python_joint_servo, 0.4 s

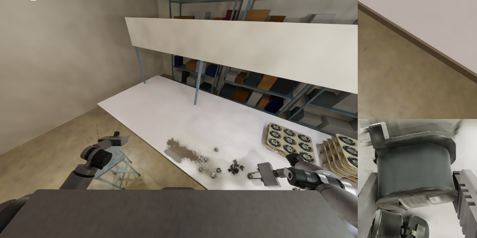R joints 136 -62 96 -4 53 -71 -136, 293 -563 28, 10 59 -80, -99 17 0, 30. L joints -82 -88 112 -116 18 62 -22, 510 419 245, 76 -2 -65, -1 -100 1, 78. Torso joints 140. Base. Camera 80 -1 890, 69 0 -72, 0 -100 1
right.servo_j([2.377, -1.085, 1.679, -0.075, 0.925, -1.247, -2.373])
right.gripper.move(0.030)
left.servo_j([-1.433, -1.537, 1.946, -2.022, 0.319, 1.075, -0.389])
left.gripper.move(0.078)
torso.move(0.140)
base.move(0.000, 0.000, 0.000)

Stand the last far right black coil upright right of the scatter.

right.servo_j([2.379, -1.082, 1.595, -0.077, 1.009, -1.236, -2.377])
right.gripper.move(0.000)
left.servo_j([-1.407, -1.545, 1.923, -1.921, 0.337, 0.952, -0.404])
left.gripper.move(0.077)
torso.move(0.180)
